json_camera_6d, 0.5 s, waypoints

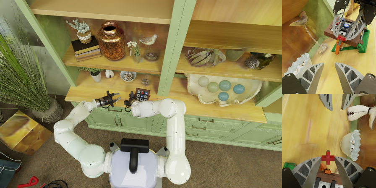R -90 23 1307, -27 -30 91, -10 -94 -34, 22. L -189 15 1307, 82 -31 49, 30 95 11, 19. Camera 1222, 1 -54 -84
{"right": {"position": [-0.090, 0.023, 1.307], "rotation": [-0.956, 0.183, -0.228, -0.098, -0.936, -0.337], "gripper": 0.022}, "left": {"position": [-0.189, 0.015, 1.307], "rotation": [0.498, -0.055, -0.865, 0.296, 0.949, 0.109], "gripper": 0.019}}

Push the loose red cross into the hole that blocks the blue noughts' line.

{"right": {"position": [-0.074, 0.034, 1.302], "rotation": [-0.965, -0.219, -0.143, 0.249, -0.934, -0.256], "gripper": 0.000}, "left": {"position": [-0.189, 0.015, 1.307], "rotation": [0.498, -0.055, -0.865, 0.296, 0.949, 0.109], "gripper": 0.020}}
